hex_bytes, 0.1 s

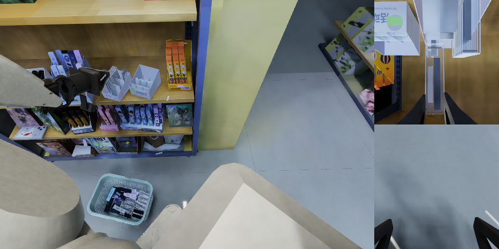R 553 1104 11, 55 63 55, 78 -13 -62, 89. L -287 445 489, 34 43 84, -93 1 37, 20. Base. Head 40 58. Camera 1156, 0 84 54, 100 0 0

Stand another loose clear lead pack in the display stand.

8008008008008008000317EE81E8577FB81B80DE8B800800800800800
